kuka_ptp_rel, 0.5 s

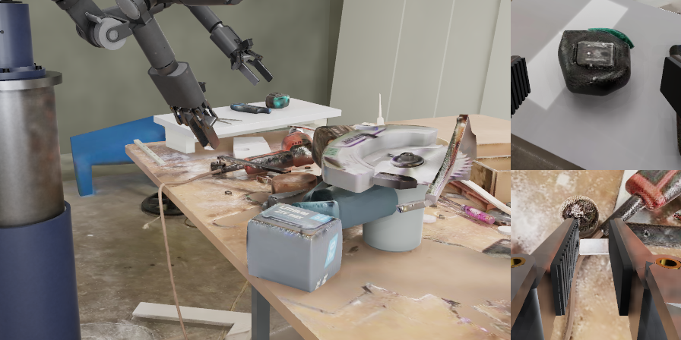R joints -23 98 -8 -98 32 85 85, 387 35 85, 53 25 -81, 42 -91 0, 19. L joints -132 -79 88 -66 -49 85 60, 718 385 153, 40 -61 -68, -84 -53 -2, 74. Camera -109 -1064 348, 47 84 -26, 88 -48 0

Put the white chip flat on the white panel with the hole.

R: PTP_REL {A1 0.92, A2 0.62, A3 2.32, A4 2.15, A5 1.44, A6 -0.25, A7 -2.63}
R: GRIP(13.3)
L: GRIP(74.8)
